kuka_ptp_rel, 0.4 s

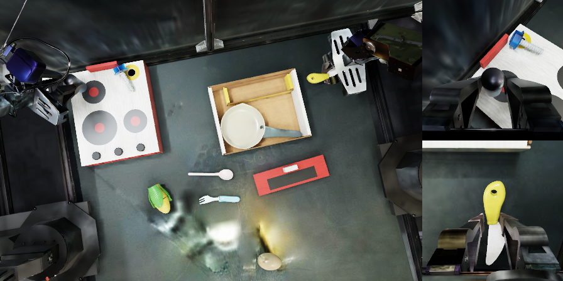R joints -58 10 28 -1 51 120, 296 -287 37, 0 0 -100, 100 3 0, 17. L joints 85 -5 40 -58 34 88, 369 329 127, 44 -54 -71, -78 -63 0, 24. Camera 131 54 767, 7 -2 -100, -19 -98 0

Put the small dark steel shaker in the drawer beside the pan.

R: PTP_REL {A1 -0.06, A2 -0.03, A3 0.02, A4 -0.01, A5 0.03, A6 -0.01}
R: GRIP(0.0)
L: PTP_REL {A1 -0.12, A2 0.02, A3 0.10, A4 -0.10, A5 -0.14, A6 0.05}
L: GRIP(0.0)
